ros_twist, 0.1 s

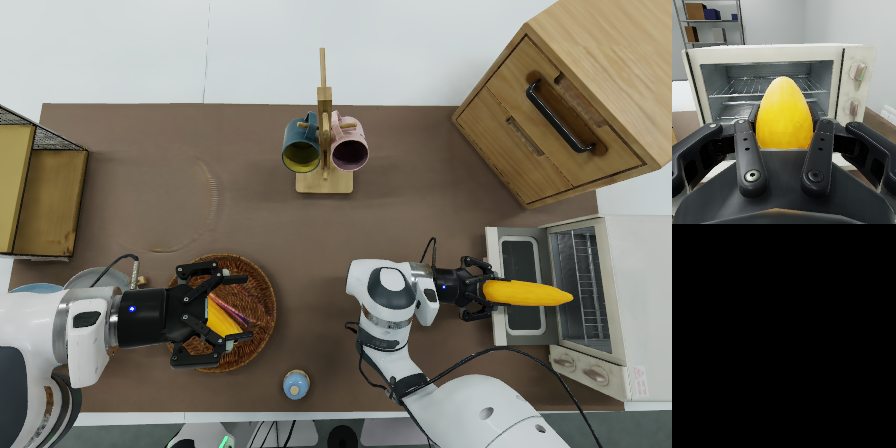R 435 -359 137, -11 -99 0, -99 11 -2, 49. L 431 145 303, 5 -90 -42, -89 -23 39, 87. Camera 486 14 758, 16 -1 -99, -1 -100 1

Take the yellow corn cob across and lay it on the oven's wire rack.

right_twist: {linear: {x: 0.001, y: -0.003, z: 0.000}, angular: {x: 0.00, y: 0.00, z: 0.00}}
right_gripper: {position: 0.008}
left_twist: {linear: {x: 0.000, y: 0.000, z: 0.000}, angular: {x: 0.00, y: 0.00, z: 0.00}}
left_gripper: {position: 0.087}
